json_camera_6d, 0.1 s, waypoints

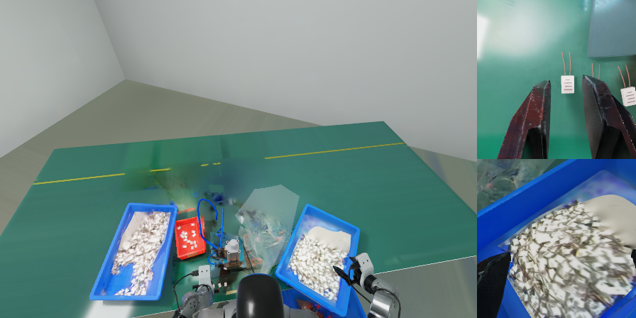R 417 415 825, -37 -13 92, 92 -21 34, 82. L -140 554 923, -9 26 96, 99 -9 12, 18. Camera 1094, 2 -67 -74
{"right": {"position": [0.417, 0.415, 0.825], "rotation": [-0.147, -0.969, -0.199, 0.916, -0.209, 0.342], "gripper": 0.082}, "left": {"position": [-0.140, 0.554, 0.923], "rotation": [-0.120, -0.960, 0.253, 0.989, -0.092, 0.120], "gripper": 0.018}}

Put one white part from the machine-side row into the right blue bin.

{"right": {"position": [0.418, 0.413, 0.823], "rotation": [-0.146, -0.967, -0.208, 0.918, -0.211, 0.337], "gripper": 0.082}, "left": {"position": [-0.135, 0.563, 0.920], "rotation": [-0.120, -0.956, 0.267, 0.990, -0.094, 0.108], "gripper": 0.017}}
